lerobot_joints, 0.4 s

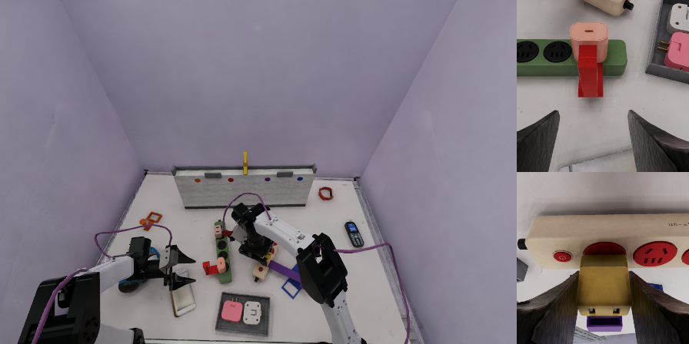R joints 42 126 103 -71 2 -24, 293 -69 59, -4 -5 -100, 90 -43 -1, 41. L joints 10 88 33 -29 75 83, 238 189 74, 20 -95 -25, -98 -21 2, 63. Camera -46 -24 880, 69 -1 -72, 1 -100 3
{"right_j1.pos": 41.7, "right_j2.pos": 125.7, "right_j3.pos": 102.8, "right_j4.pos": -71.2, "right_j5.pos": 1.6, "right_j6.pos": -23.9, "right_grip.pos": 47, "left_j1.pos": 9.8, "left_j2.pos": 88.0, "left_j3.pos": 32.8, "left_j4.pos": -29.3, "left_j5.pos": 74.7, "left_j6.pos": 82.7, "left_grip.pos": 72}

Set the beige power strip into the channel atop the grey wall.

{"right_j1.pos": 41.5, "right_j2.pos": 121.8, "right_j3.pos": 112.6, "right_j4.pos": -80.6, "right_j5.pos": 3.2, "right_j6.pos": -21.9, "right_grip.pos": 0, "left_j1.pos": 9.8, "left_j2.pos": 88.0, "left_j3.pos": 32.8, "left_j4.pos": -29.3, "left_j5.pos": 74.7, "left_j6.pos": 82.7, "left_grip.pos": 73}
